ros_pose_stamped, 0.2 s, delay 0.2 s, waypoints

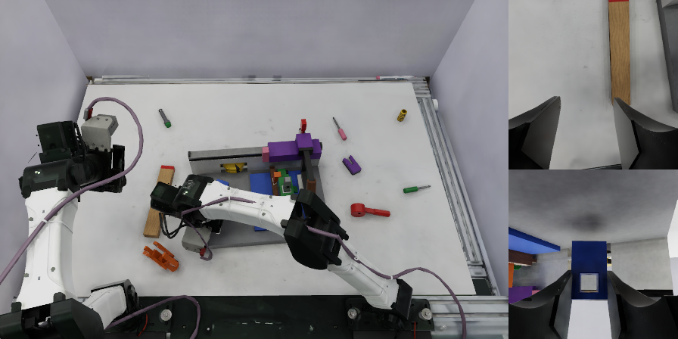R 286 100 85, 47 -14 -87, 30 95 1, 32. L 269 338 202, 63 -10 -77, -17 -99 -1, 54. Camera -168 9 954, 52 0 -86, -1 -100 0
right_pose: {position: {x: 0.2861, y: 0.1004, z: 0.0851}, orientation: {x: 0.149, y: 0.955, z: -0.032, w: 0.253}}
right_gripper: {position: 0.0322}
left_pose: {position: {x: 0.2691, y: 0.3382, z: 0.2022}, orientation: {x: 0.937, y: -0.080, z: 0.341, w: 0.024}}
left_gripper: {position: 0.0541}

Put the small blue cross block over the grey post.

right_pose: {position: {x: 0.2845, y: 0.0814, z: 0.1099}, orientation: {x: 0.271, y: 0.925, z: 0.023, w: 0.265}}
right_gripper: {position: 0.0000}
left_pose: {position: {x: 0.2694, y: 0.3381, z: 0.2018}, orientation: {x: 0.937, y: -0.080, z: 0.338, w: 0.025}}
left_gripper: {position: 0.0545}
